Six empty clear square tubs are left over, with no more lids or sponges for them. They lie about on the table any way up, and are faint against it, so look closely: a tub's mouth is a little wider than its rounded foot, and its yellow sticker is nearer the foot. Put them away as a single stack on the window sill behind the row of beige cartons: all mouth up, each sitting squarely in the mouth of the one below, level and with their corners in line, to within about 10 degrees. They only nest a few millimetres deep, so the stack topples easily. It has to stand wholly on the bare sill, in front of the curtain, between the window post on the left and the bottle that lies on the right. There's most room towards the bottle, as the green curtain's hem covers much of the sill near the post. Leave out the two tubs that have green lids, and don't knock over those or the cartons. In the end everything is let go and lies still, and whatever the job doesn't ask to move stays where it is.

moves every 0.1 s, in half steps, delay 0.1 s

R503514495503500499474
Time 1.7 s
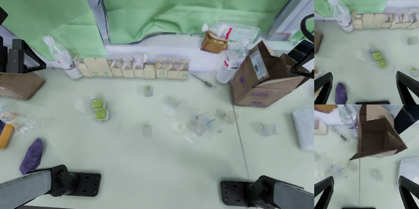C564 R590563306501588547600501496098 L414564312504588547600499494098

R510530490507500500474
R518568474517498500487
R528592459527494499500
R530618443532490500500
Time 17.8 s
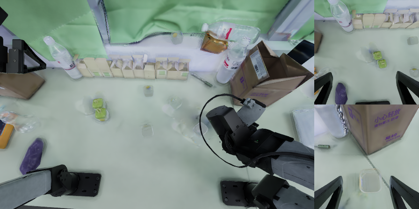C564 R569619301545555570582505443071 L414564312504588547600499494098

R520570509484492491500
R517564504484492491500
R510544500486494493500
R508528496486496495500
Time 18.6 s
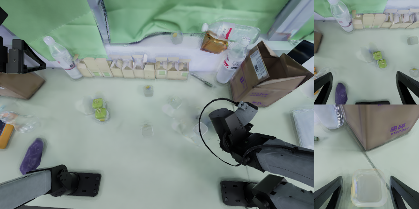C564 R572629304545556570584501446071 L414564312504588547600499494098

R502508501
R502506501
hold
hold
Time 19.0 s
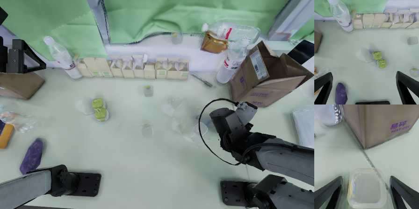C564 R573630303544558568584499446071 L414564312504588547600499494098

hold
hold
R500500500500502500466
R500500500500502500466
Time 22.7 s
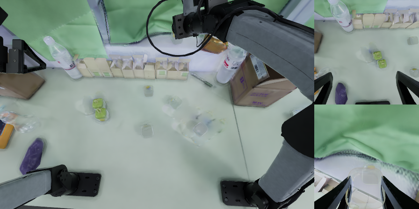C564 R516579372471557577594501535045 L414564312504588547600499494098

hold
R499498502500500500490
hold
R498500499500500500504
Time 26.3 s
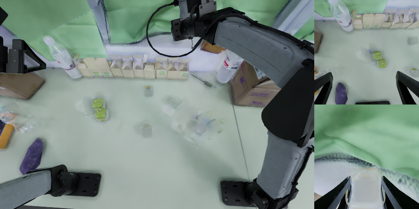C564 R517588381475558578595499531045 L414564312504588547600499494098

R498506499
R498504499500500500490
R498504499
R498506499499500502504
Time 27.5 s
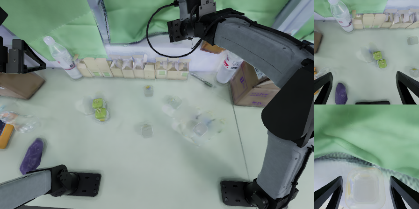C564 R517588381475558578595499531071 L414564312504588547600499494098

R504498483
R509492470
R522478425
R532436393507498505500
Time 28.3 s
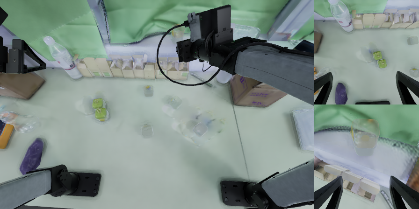C564 R524593357473557578594499533071 L414564312504588547600499494098

R471576352502466504500
R468572355505464506500
R469558365507466507500
R470554373507468505500
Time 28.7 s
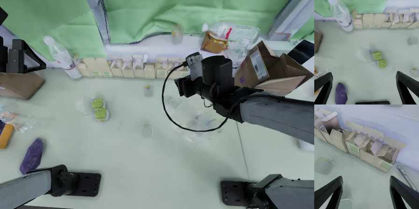C564 R521610333461555574588500547071 L414564312504588547600499494098

R475536405507474505500
R479518435505480503500
R484494467505488503500
R484480484505492506500
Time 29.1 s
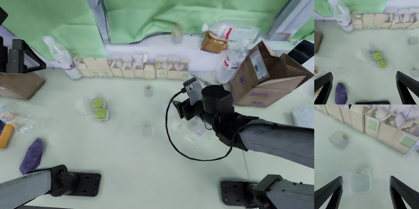C564 R520620319453555569583500556071 L414564312504588547600499494098

R486474493505494506500
R487474494505494506500
R486476493505494506500
R487476494504494505500
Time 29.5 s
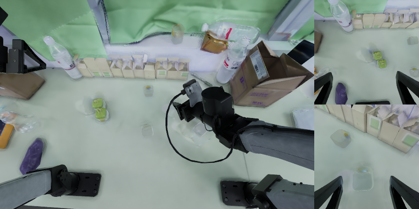C564 R519620318452554569582500557071 L414564312504588547600499494098

R489480495505494503500
R492488497
R497496498
R498500499
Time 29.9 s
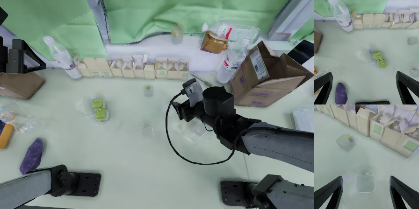C564 R518617317449552569581500559071 L414564312504588547600499494098

hold
hold
R495516507
R490534510
R488564514497498498500
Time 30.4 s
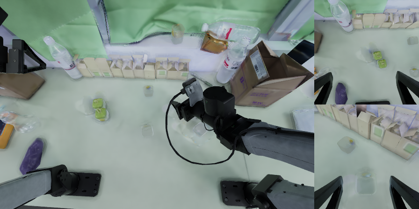C564 R516616319448547571581500559071 L414564312504588547600499494098

R490588510492498494500
R494584508490498493500
R495574507492500494500
R498548506493500495500
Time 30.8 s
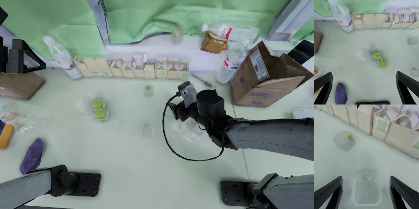C564 R514625321447549570580500560071 L414564312504588547600499494098

R501532503495500497500
R501518503
R501516503
R503518502
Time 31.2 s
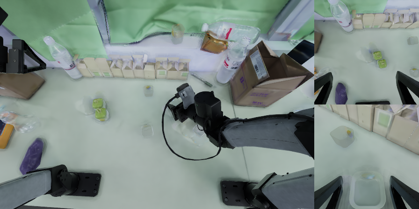C564 R514628321447550569580500561071 L414564312504588547600499494098

R503518502
R501512503
R501504506
R501500506
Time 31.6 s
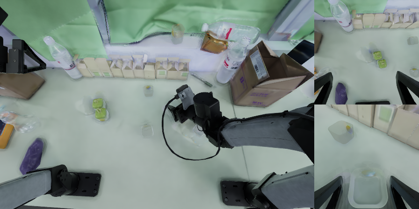C564 R514631321448552568579500561071 L414564312504588547600499494098

R499498504
R499496504
R499496504
R498496503
R498496503
R498496503
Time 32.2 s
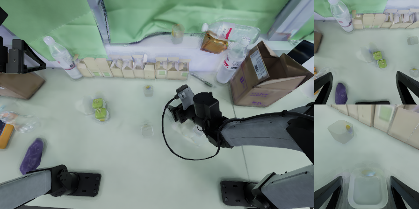C564 R514631321448552568579500561071 L414564312504588547600499494098

hold
hold
hold
hold
R501502498498500499466
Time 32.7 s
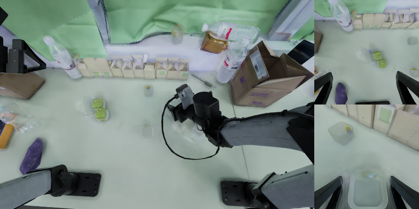C564 R514630321448551568579500561071 L414564312504588547600499494098

R501502498498500499466
R500500500500500500485
R501500498500500500493
R501500498500500500493
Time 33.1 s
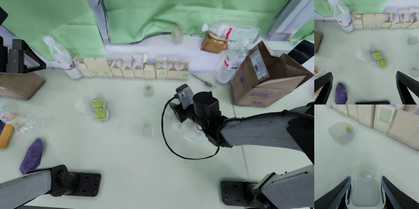C564 R514630321448551568579500561045 L414564312504588547600499494098

R501500498500500500493
R501484498
R501468498
R502422511500502500490
R501378527505504503490
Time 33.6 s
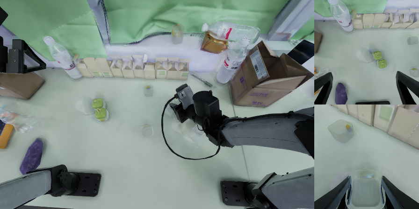C564 R515630320450557565579500561045 L414564312504588547600499494098

R498336567513510509504
R504324600517516511500
R513334613513520509490
R515342612512522508490
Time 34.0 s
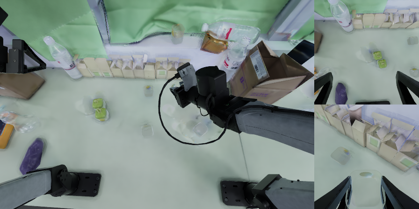C564 R514609330452555569582500557045 L414564312504588547600499494098

R515344612509522508504
R519356614506524509500
R520378616503526507490
R520388616503526507490
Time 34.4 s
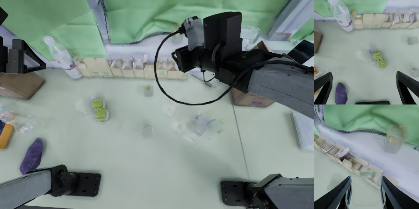C564 R515583348457551575587501549045 L414564312504588547600499494098

R513424616504524505504
R510456616505522503500
R509494593500518500490
R509512572498514499490
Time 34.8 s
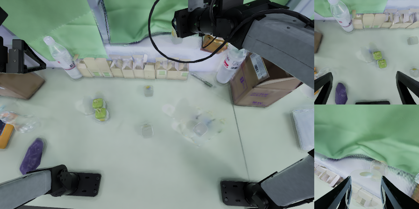C564 R515570366463549579591502541045 L414564312504588547600499494098

R512508542500512500504
R513498523502510501500
R515494513502508501490
R514496512502508501490
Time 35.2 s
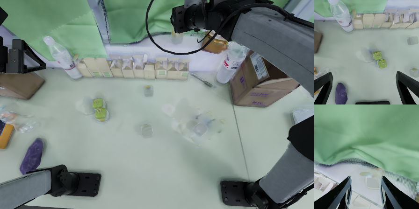C564 R514571372466549580592502538045 L414564312504588547600499494098

R514500512500506500504
R514500512500506500500
R512502508500506500490
R507504505
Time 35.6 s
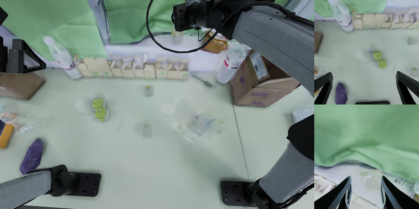C564 R515570373467549581593502537045 L414564312504588547600499494098

R502504501500502500504
R500504500
R500502500500500500490
hold
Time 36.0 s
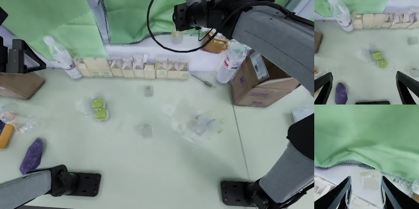C564 R516571374468549581594502535045 L414564312504588547600499494098

R499506504500500500504
R500510507
R500516517498502499490
R502522526501506498490
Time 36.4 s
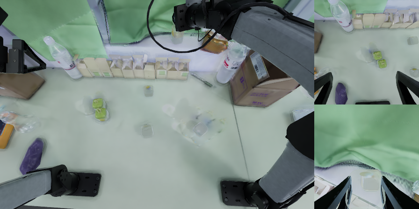C564 R516572374469549581594502535045 L414564312504588547600499494098

R503522531501508498504
R505520532501508498500
R506508526503506499490
R505500521504504501490
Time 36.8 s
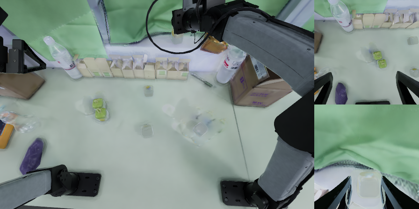C564 R516578379472551581595500532045 L414564312504588547600499494098

R504492512504502501504
R501488506
R499486504503502502490
R501488503
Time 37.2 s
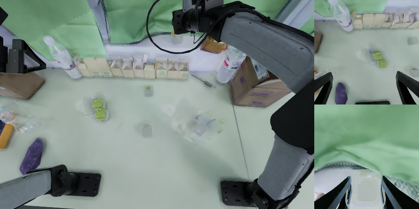C564 R517579380473551582595500531045 L414564312504588547600499494098

R501488503503500502504
R499490502
R499492502503500499490
R499492502
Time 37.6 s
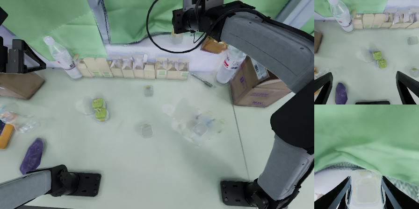C564 R517578380473550582595501530045 L414564312504588547600499494098

R500492500502500501504
R500496500
R498498499500500500490
hold
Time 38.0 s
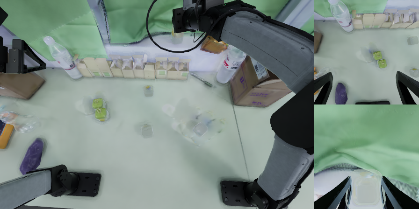C564 R517577381473549583595501530045 L414564312504588547600499494098

R500500500500500500504
R499510502498500499500
R498520503497500498490
R498522503
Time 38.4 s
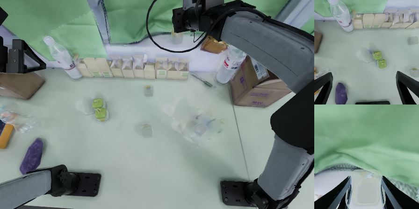C564 R517577381473549583595501530045 L414564312504588547600499494098

R498526503495500497504
R498520503
R499514502497500498490
R500510500
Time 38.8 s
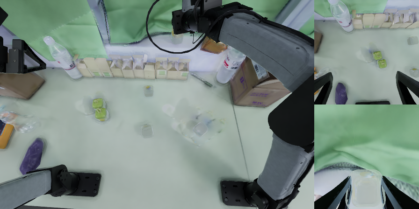C564 R516579381474550582595500530045 L414564312504588547600499494098

R500508500498500499504
R500510500
R500510500498500499490
R500508500
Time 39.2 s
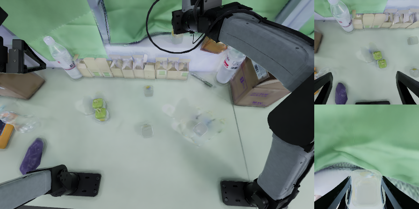C564 R516579381474550582595500530045 L414564312504588547600499494098

R500510500498500499504
R500508500
R500506500498500499490
R501504498
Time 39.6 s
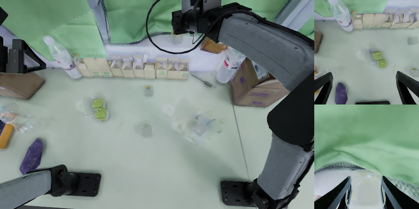C564 R516580381474551582595500530045 L414564312504588547600499494098

R499504497498500499504
R499502497
R498502499500498500490
R498502499500498500527
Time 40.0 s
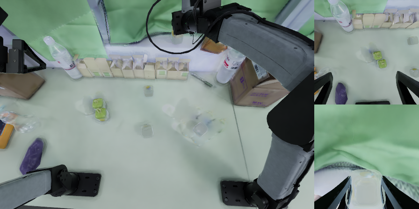C564 R516580381474551582595500530045 L414564312504588547600499494098

R498502499500498500528
R498502499500498500516
hold
hold
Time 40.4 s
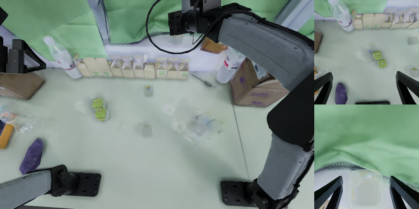C564 R516580381474551582595500530071 L414564312504588547600499494098

hold
R504498483
R510496471
R518486449
R521450437506500502500
R521422427511500505500
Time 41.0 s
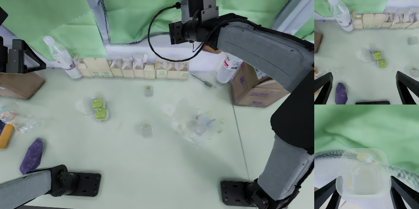C564 R518588377475556579595500530071 L414564312504588547600499494098

R519420426513500506500
R501446423511502505500
R485472422509506504500
R443508410508512503500
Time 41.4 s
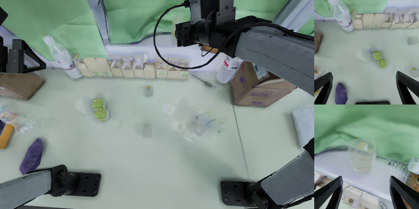C564 R522581367475553581595500530071 L414564312504588547600499494098

R412530401509520504500
R403554397509526504500
R412566401509532504500
R429580413509536504500
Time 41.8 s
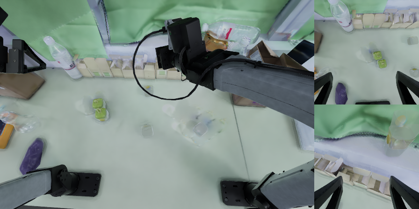C564 R504591350477550583596498528071 L414564312504588547600499494098

R433600420509538504500
R443620427506538502500
R450620432506536499500
R471580451508530503500
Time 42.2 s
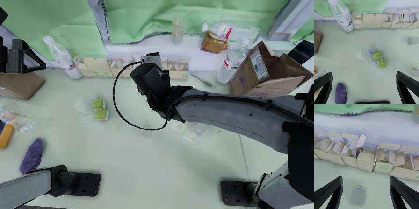C564 R489608336486547587599498517071 L414564312504588547600499494098

R484546467509524504500
R499508487510520507500
R502496494508514506500
R499488497507510505500
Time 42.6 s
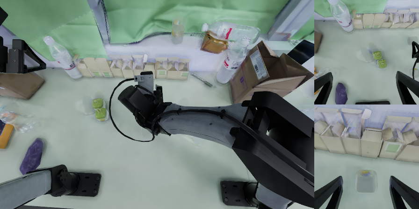C564 R486618331494546589600497508071 L414564312504588547600499494098

R497490498505506503500
R495490497505504503500
R493490495503504502500
R493492495
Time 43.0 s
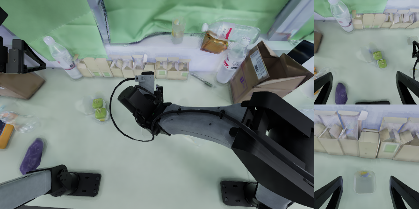C564 R486617331496545589600498505071 L414564312504588547600499494098

R494494498
R497494501
hold
hold
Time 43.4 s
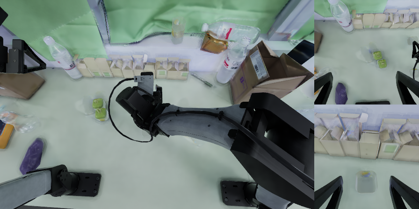C564 R486616331497544590600499504071 L414564312504588547600499494098

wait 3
R499510504
R499520509500496500500
R498540518
R501558523499492497500
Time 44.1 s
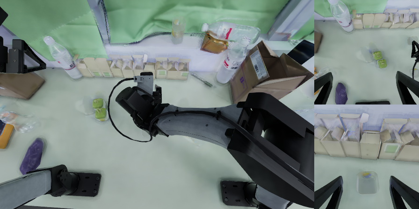C564 R485617332496542590600500504071 L414564312504588547600499494098

R505568521496492495500
R514568522494494491500
R519562518494496491500
R516554516495496494500
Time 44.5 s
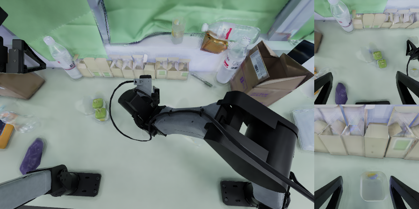C564 R483625335494541591600501507071 L414564312504588547600499494098

R515538510495496494500
R514526507495498494500
R515516506
R515514506
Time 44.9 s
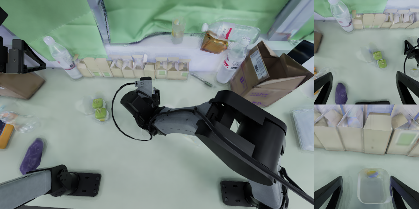C564 R483628335493542590600500507071 L414564312504588547600499494098

R515514506
R515514506
R512514503
R510512500
R507512497
R504508498
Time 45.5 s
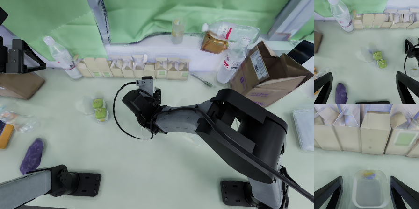C564 R484629336493543590600499508071 L414564312504588547600499494098

hold
hold
hold
R501502498500500500466
R500502500502500501466
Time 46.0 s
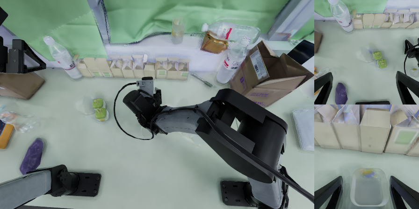C564 R485630336493544590600499508062 L414564312504588547600499494098

R500500500502500501485
R500500500500500500493
R500500500500500500493
R500500500500500500493
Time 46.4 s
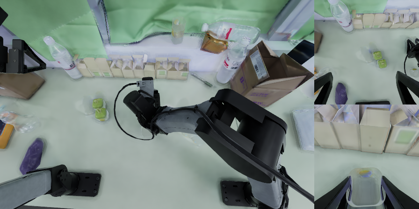C564 R485630336493544590600499508045 L414564312504588547600499494098

R500486500
R500472500
R505430503500498500490
R509388508502496501490
R526346530505488506490
R538310548510480514490
